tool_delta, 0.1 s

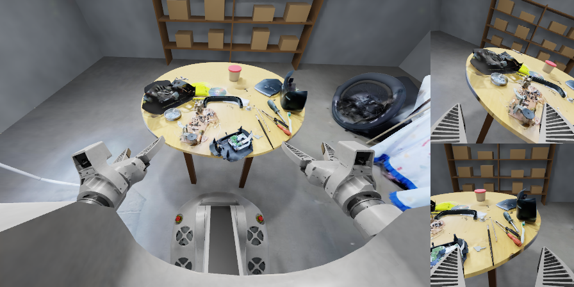R 288 398 327, 2 38 93, 100 0 -2, 119. L -230 397 327, 1 38 93, 94 -33 12, 119. Base. Head 0 50. Camera 572, 0 76 65, 100 0 0

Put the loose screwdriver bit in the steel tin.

R500500500 L500500500 B510501502 E500500
